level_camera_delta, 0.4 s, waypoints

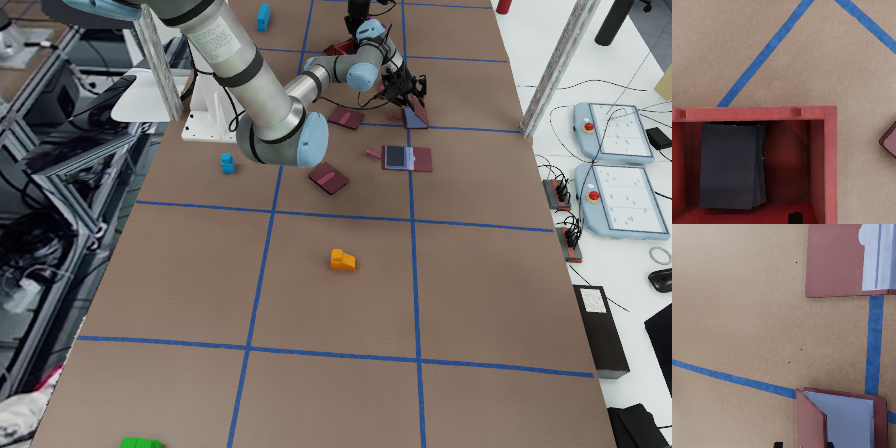R 277 926 1148, 57 82 -1, -82 57 2, 31. L 84 891 1434, -1 100 -5, 56 -3 -83, 0. Camera 1001, 1 81 59, 100 -1 0

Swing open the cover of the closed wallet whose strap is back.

R529489504500500500501 L477501518504498499500
